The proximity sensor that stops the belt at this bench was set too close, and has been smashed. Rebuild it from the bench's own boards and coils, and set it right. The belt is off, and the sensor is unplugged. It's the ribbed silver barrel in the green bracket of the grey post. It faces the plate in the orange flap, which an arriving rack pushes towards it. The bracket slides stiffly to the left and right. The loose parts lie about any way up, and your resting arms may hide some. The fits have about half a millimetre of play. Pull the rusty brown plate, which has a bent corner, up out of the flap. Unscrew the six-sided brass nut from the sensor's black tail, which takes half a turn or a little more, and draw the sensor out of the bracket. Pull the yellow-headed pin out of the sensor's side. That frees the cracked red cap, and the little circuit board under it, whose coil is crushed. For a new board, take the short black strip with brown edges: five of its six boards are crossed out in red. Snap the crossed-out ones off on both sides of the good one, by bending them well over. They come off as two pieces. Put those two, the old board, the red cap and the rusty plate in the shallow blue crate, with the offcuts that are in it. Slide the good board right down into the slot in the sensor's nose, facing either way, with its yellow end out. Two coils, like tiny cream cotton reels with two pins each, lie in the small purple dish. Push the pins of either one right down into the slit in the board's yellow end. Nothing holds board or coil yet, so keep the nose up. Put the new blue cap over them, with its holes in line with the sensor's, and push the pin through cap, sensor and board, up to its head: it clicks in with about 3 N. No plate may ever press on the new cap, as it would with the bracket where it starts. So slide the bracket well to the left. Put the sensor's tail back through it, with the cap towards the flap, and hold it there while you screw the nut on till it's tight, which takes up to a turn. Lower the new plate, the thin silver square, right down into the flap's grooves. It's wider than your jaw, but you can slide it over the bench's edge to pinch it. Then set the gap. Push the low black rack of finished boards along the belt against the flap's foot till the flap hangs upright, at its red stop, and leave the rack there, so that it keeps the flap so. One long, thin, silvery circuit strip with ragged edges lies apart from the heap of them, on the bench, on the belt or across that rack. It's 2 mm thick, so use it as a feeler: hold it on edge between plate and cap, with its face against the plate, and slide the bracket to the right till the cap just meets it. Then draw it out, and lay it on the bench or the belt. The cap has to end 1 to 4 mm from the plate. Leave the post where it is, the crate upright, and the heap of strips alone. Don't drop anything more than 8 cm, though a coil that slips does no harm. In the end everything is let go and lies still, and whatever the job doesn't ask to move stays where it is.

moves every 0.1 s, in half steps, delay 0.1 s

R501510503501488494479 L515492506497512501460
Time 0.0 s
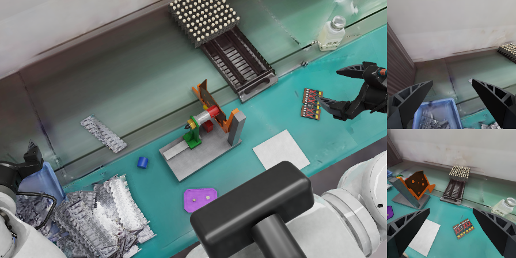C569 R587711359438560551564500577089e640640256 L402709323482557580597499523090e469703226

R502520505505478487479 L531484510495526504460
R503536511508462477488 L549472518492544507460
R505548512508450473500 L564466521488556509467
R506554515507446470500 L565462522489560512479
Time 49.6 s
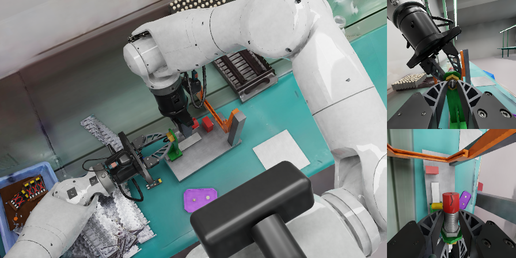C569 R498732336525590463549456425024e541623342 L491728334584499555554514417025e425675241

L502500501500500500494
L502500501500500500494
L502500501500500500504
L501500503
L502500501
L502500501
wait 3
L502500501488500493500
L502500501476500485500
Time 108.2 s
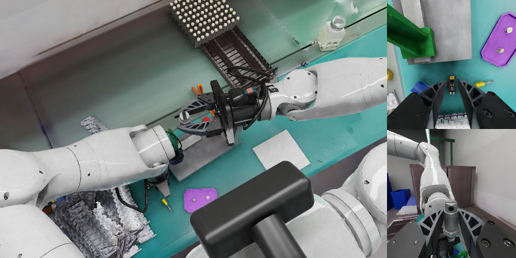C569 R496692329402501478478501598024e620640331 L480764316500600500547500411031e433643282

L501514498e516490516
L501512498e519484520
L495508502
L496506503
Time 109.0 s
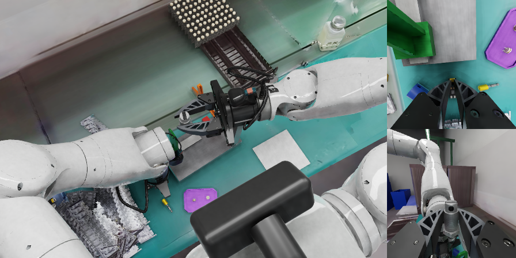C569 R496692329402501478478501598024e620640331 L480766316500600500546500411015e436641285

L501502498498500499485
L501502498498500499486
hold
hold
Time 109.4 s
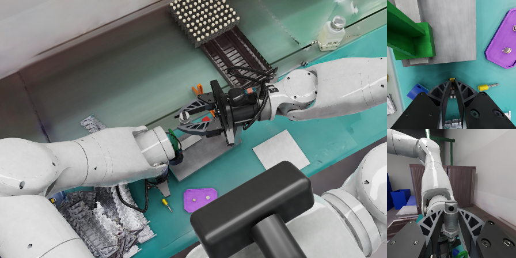C569 R496692329402501478478501598024e620640331 L480766316500600500546500411015e436640285

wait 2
R506500489 L501482498
R511500481 L501462498
R520500463 L505420496508504486490
R526500453499500502490 L509390491513510473490
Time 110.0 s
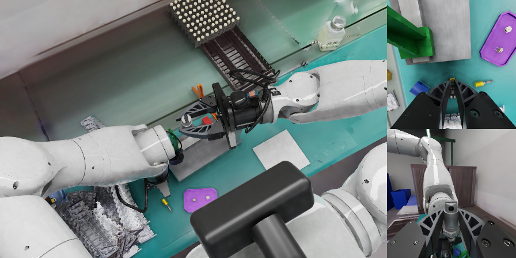C569 R498692325402501478478501598024e622640329 L482759314504600501544499410015e432634280

R524500456 L505370487518514460490
R518500467 L506364485523518451490
R513500477 L503362481524518449490
R510500482 L504362480525516450490e433472340
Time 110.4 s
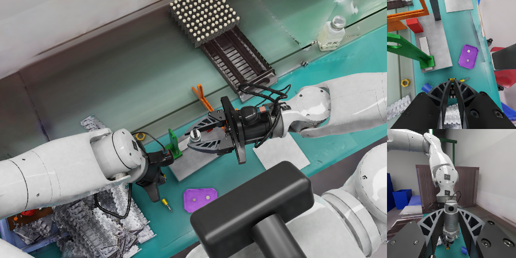C569 R502692318402501478478501598024e626640325 L486733310539591511530498405015e419621260

R505500491 L506362481526516448490e448502337
L510362482525516446490
L507362483526516448490
L508364482525516450490
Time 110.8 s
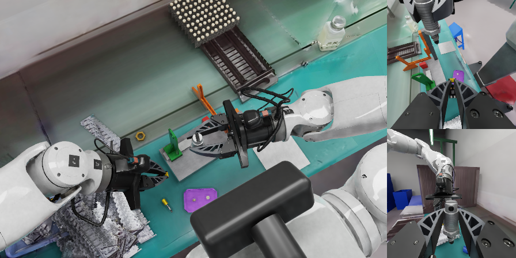C569 R503692317402501478478501598024e627640324 L489705304572567516516506402015e411620232

L513366477540516465490
L514370474557512479490e514554364
L513364489552512481490e514546400
L505364507539512476490
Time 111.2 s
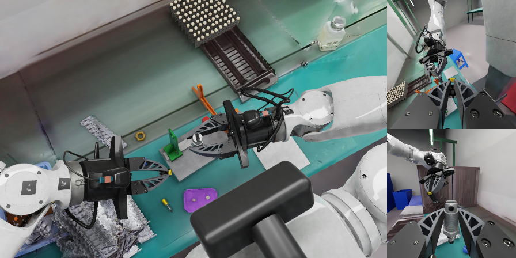C569 R503692316402501478478501598024e627640324 L493677300587544524508534406015e411625217

L529420548499504456490
L551476578465496440490
L559524567455498445490
L554538551458498456490
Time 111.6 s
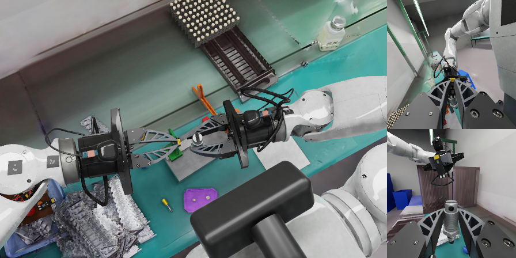C569 R503692316402501478478501598024e627640324 L500666312597512522520519404015e410626227

L539530533469498469490e502540572
L529522523479498479490e504538543
L514508512490498490490
L505504503
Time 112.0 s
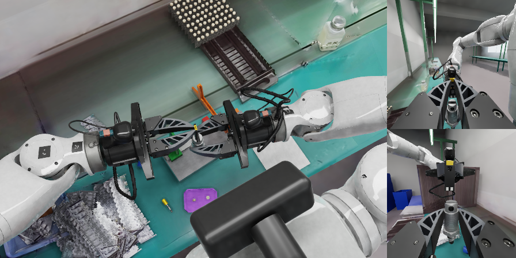C569 R503692316402501478478501598024e627640324 L506671317597500523523499403015e410630240

hold
hold
L499504502503500499490
L501508503
L502512501504502502490
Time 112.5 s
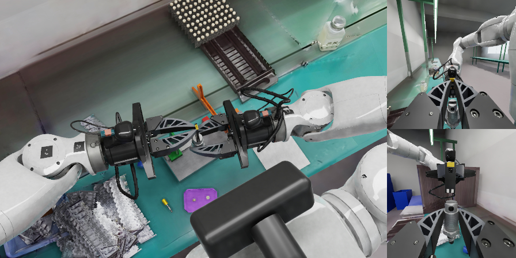C569 R503692316402501478478501598024e627640324 L506671318597500523523500403015e410631241

L503508499
L503510499
L500512500504500502490
L500510500
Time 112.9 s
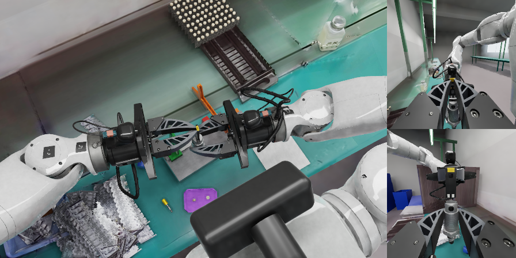C569 R503692316402501478478501598024e627640324 L506673318597501522522503403015e411632243

L500510500
L501510498
L501514498
L501514498
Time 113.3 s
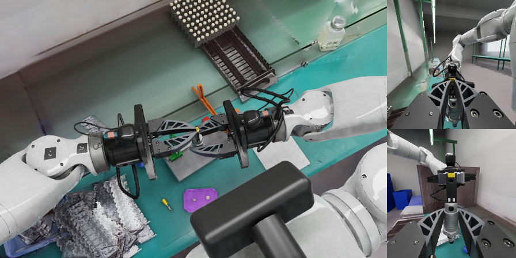C569 R503692316402501478478501598024e627640324 L506675318597501522522503403015e411632243

L501516498
L500510500
L500510500
L501512498
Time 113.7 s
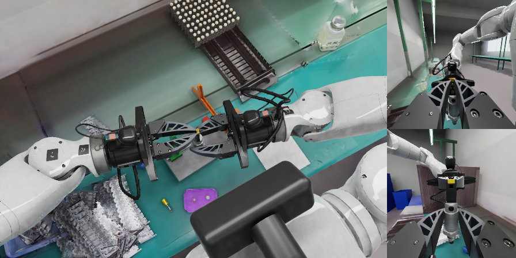C569 R503692316402501478478501598024e627640324 L506677318597501522522503403015e411633244

L499514497
L498510499
L500510500
L501514498
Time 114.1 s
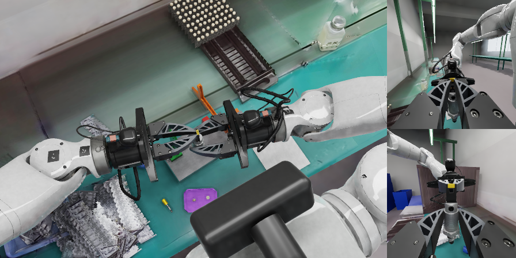C569 R503692316402501478478501598024e627640324 L506679318597501522522503403015e411634245

L501514498
L500510500
L500510500
L501514498
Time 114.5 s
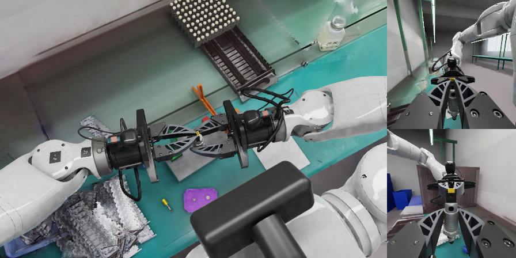C569 R503692316402501478478501598024e627640324 L506680318597501522522503403015e411635245

L501516498
L500512500
L500506500e500512496
Le498510495
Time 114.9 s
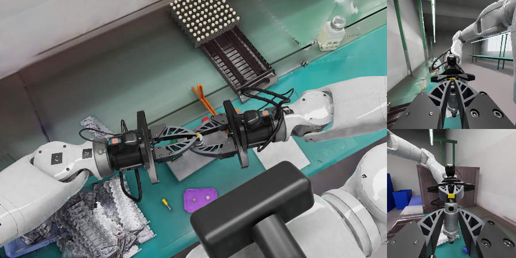C569 R503692317402501478478501598024e627640324 L506682318597501522522503403015e411636246

hold
hold
hold
L499500497500500500515
L499500497500500500516
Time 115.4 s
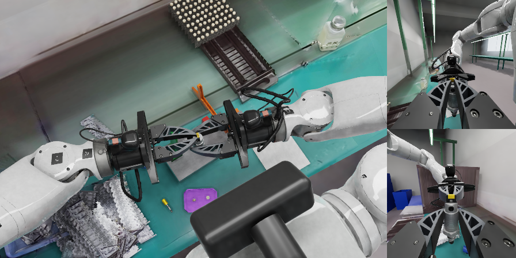C569 R503692316402501478478501598024e627640324 L506682318597501522522503403016e411637245

L500500500500500500513
hold
hold
hold
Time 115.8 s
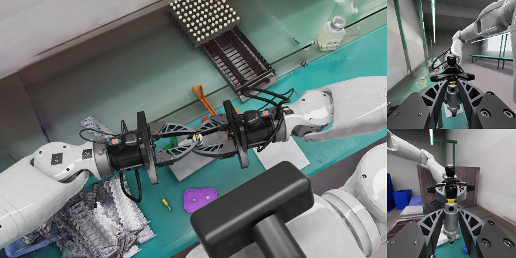C569 R503692316402501478478501598024e627640324 L506682318597501522522503403029e411636245

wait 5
L489490496
L478480495
R504500505500490500490 L457502504506502510500
R510500508500480500490 L444532510512506520500
R511500517502478501490 L443578521520508534500
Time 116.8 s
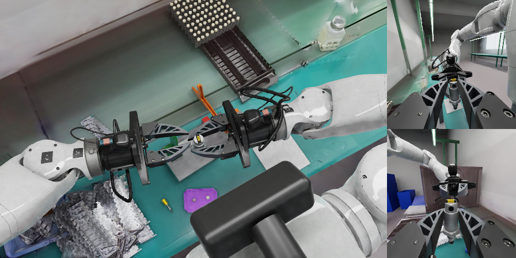C569 R504692316404500470470502596024e625639325 L499684318598507520519508402029e411635244

R512500516502476501490 L451612528526510544500
R512500516502478501490 L457614520530516558500e505510521
R512500516502478501490 L458606506533520568500e501500503
R506502510502488501490 L461580501537520570500
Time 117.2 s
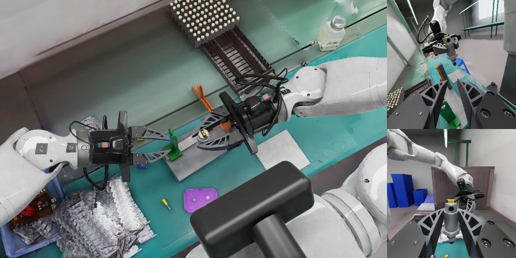C569 R506692318410500456456501590024e623639328 L491705321592538514503530405029e412635248

R500502509 L466568491534520571500
R499500502 L474556481532522570500
L479554472531524572500
L492554464529530571500e502490505
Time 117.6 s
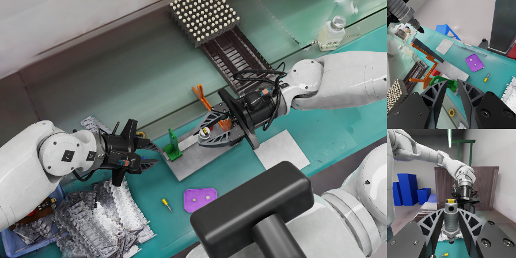C569 R507692319412500453453500588024e621639330 L482723318557580518463544418029e412631248

L504558459526536569500e507502529
L539574451522548560500
L562588441514556553500
L581596435506562542500
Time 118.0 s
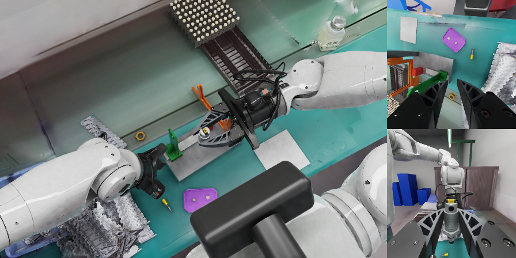C569 R507692319412500453453500588024e621639330 L485737311520595523424530443029e417632259

L594598438501566535500
L578584449498556529500
L565568456497546521500e580556578
L542548473500530516500e556546544
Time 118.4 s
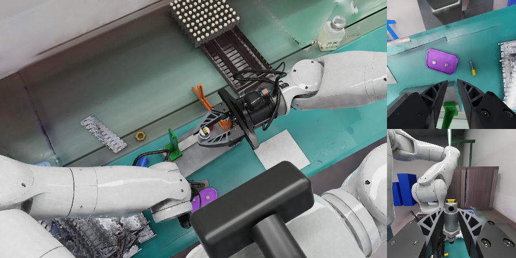C569 R507692319412500453453500588024e621639330 L500753302507598519403511478029e431640280

L532534474499520511500
L515516485500510504500
L504506493
L497502496
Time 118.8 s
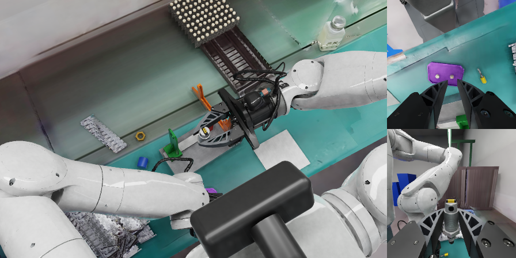C569 R507692319412500453453501588024e621639330 L504757300505598519401507486029e438645285

hold
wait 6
L502512505499502502490
L502522508499506502490
L505524507500506500494
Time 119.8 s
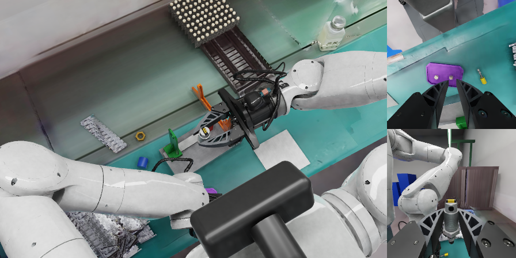C569 R507692319412500453453501588024e621639330 L504760300504598518401507488020e438646285

L503514504
L504512502
L503512504
L502514501
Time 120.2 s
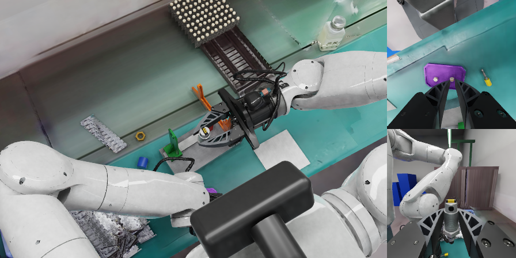C569 R507692319412500453453501588024e621639330 L505762301505598518401507489020e439647286

L502512501500502500500
L502510501
L501510503
L502510501
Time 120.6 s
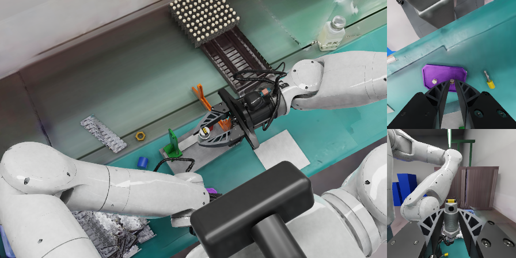C569 R507692319412500453453501588024e621639330 L504765301505598518401507489020e440649286

L502506501500502500480
L503502499498502499480
L502500501499500502492
L499500502499500502492
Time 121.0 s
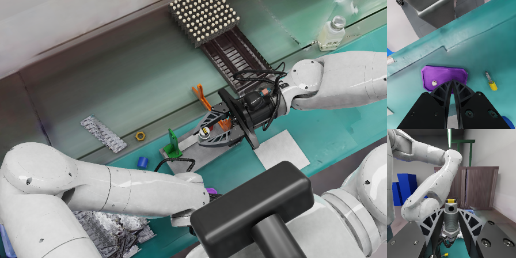C569 R507692319412500453453501588024e621639330 L505765301505598518401507490008e440649286

L501500503500500500492
hold
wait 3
R492500510 L499480497
R485500519 L498462495
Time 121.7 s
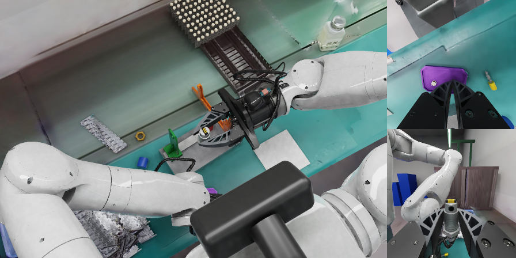C569 R506692320411499454454501589024e620639331 L505764301505598517401507490008e439647285

R473502533 L496424500494490490492
R465502542 L493394508489482478492
R462500548 L488374525484472466492
R461500547 L485366531478464461492
